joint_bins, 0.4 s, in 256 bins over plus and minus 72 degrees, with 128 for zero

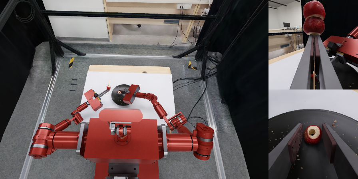R joints 134 -98 -122 -40 70 42 -66, 496 74 30, 37 78 -50, 91 -42 1, 27. L joints -85 -66 132 -87 11 -35 -25, 448 159 147, 57 -80 17, -82 -58 1, 1. Camera -157 -42 1257, 49 -1 -87, 2 -100 2

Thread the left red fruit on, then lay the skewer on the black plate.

128 129 128 125 126 129 132 68 128 128 128 128 128 128 128 0
